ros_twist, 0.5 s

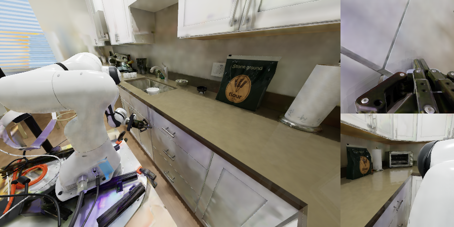R 392 288 253, 63 -76 -16, -54 -28 -79, 5. Camera 35 -418 855, 55 66 -51, 77 -64 0

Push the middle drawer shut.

twist: {linear: {x: -0.062, y: 0.021, z: 0.074}, angular: {x: 0.01, y: 0.00, z: 0.00}}
gripper: {position: 0.074}
